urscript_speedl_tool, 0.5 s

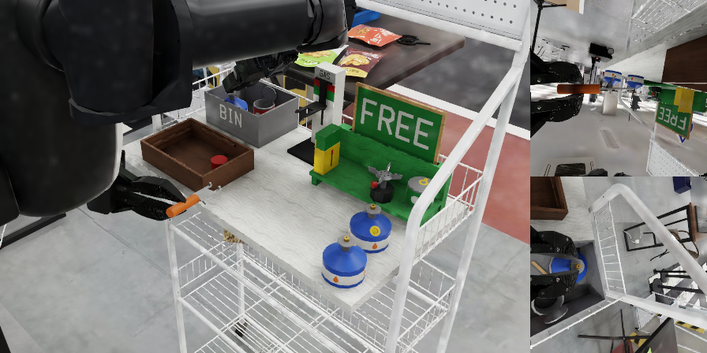R -73 577 1190, -40 70 59, 84 2 55, 18. L -147 591 772, 95 4 -32, 10 -98 15, 17. Camera 720, 0 57 82, 100 0 0

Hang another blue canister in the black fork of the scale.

speedl(in_tool([-0.051, 0.005, -0.118, 0.01, -0.07, -0.06]), a=5) # right
rq_move(193) # right
speedl(in_tool([0.000, 0.000, 0.000, 0.00, 0.00, 0.00]), a=5) # left
rq_move(255) # left
